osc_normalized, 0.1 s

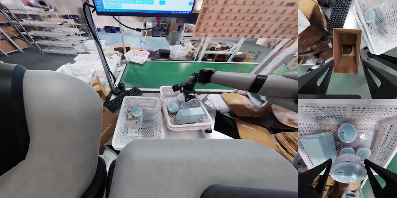R 505 -208 246, 7 -1 -100, 99 9 7, 86. L 310 438 348, 30 -15 -94, -44 -90 1, 77. Base. Camera 64 62 677, 69 -1 -73, 0 -100 2

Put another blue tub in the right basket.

[0.001, -0.074, -0.100, 0.006, 0.005, -0.001, -0.78, 0.000, 0.000, 0.000, 0.000, 0.000, 0.000, -0.73, 0.000, 0.000, 0.000]
